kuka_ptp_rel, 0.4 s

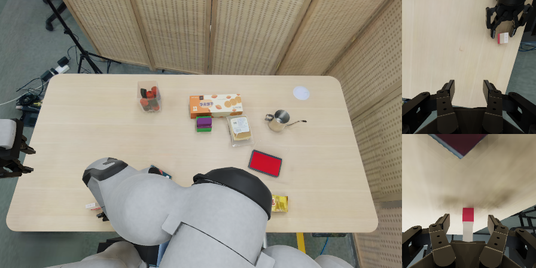R joints 54 37 14 -117 112 152 -16, 182 363 25, -26 72 -64, -95 -33 1, 59. L joints 14 -32 26 -152 17 122 58, 279 495 266, 0 1 -100, -97 -25 0, 45. Camera 161 -7 872, 37 2 -93, 9 -100 1

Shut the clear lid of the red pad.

R: PTP_REL {A1 -1.40, A2 -4.87, A3 -0.13, A4 -4.43, A5 -1.89, A6 -1.07, A7 1.92}
R: GRIP(59.6)
L: GRIP(45.3)
